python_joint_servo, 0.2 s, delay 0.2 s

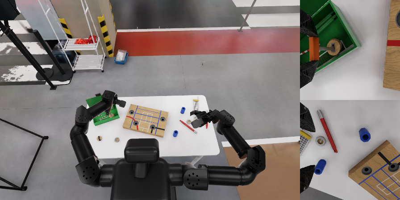R joints -121 -94 126 -111 5 -13 55, 430 -385 206, 34 25 -91, 79 45 42, 70. L joints -93 33 -115 -68 3 26 -72, 572 317 106, 1 26 -97, -98 18 4, 50. Camera -108 -42 1327, 55 -1 -84, -2 -100 -1
right.servo_j([-2.107, -1.634, 2.205, -1.931, 0.081, -0.233, 0.958])
right.gripper.move(0.070)
left.servo_j([-1.631, 0.582, -2.015, -1.180, 0.053, 0.462, -1.261])
left.gripper.move(0.050)

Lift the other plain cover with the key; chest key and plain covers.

left.servo_j([-1.720, 0.627, -2.016, -1.246, 0.046, 0.467, -1.326])
left.gripper.move(0.008)
